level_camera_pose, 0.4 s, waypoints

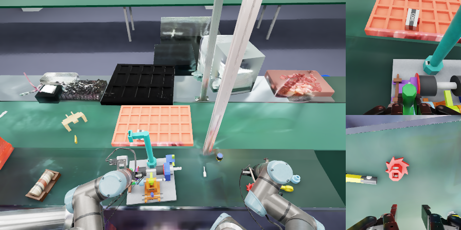R 389 868 409, 8 91 41, -99 4 12, 43. L -201 838 389, -3 87 50, 100 -2 9, 20. Camera 974, 0 73 68, 100 0 0
R597717352508591541401504512043 L450710347497587550600498509020

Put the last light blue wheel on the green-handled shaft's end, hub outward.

R606718352509590543401504514042 L450710347497587550600498509000
